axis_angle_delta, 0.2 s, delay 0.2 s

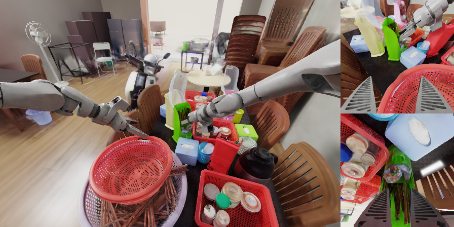R 732 -74 198, 60 35 -72, -50 86 0, 53. L 580 183 265, 39 -56 -73, -81 -58 0, 119. Base. Camera 53 25 746, 81 1 -58, 1 -100 1

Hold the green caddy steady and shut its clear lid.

right position: -1.4 -0.8 1.9; gripper: 5.4
left position: 0.0 0.0 0.0; gripper: 12.0
